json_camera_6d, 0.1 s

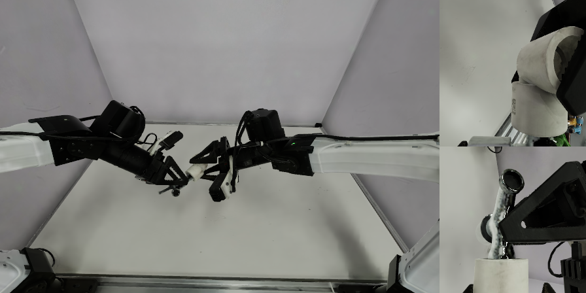R -53 53 470, -94 26 21, -33 -78 -53, 48. L -101 84 464, 77 48 42, 55 -14 -82, 55. Camera 590, 2 -75 -66
{"right": {"position": [-0.053, 0.053, 0.470], "rotation": [-0.029, 0.568, -0.823, -0.331, -0.782, -0.528], "gripper": 0.048}, "left": {"position": [-0.101, 0.084, 0.464], "rotation": [0.336, -0.864, 0.375, 0.547, -0.145, -0.825], "gripper": 0.055}}

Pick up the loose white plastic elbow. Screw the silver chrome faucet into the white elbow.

{"right": {"position": [-0.054, 0.054, 0.465], "rotation": [-0.035, 0.558, -0.829, -0.353, -0.783, -0.512], "gripper": 0.003}, "left": {"position": [-0.102, 0.083, 0.459], "rotation": [0.331, -0.870, 0.365, 0.558, -0.131, -0.819], "gripper": 0.013}}
